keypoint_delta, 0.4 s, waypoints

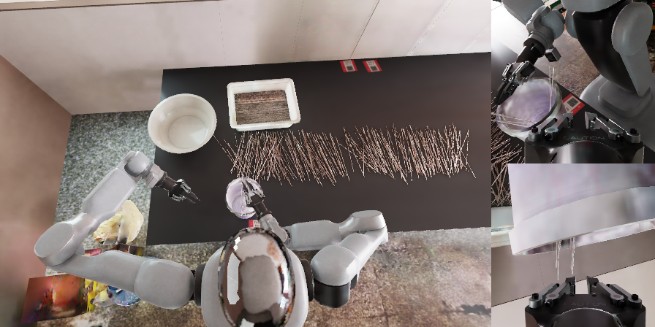R -14 1105 342, -47 12 88, -87 -21 -44, 18. L -222 1062 245, 69 63 -34, -62 27 -74, 19. Camera 1389, -1 93 37, 100 1 0

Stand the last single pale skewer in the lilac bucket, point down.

R556438490486501494481502483 L500501501496499495502497501
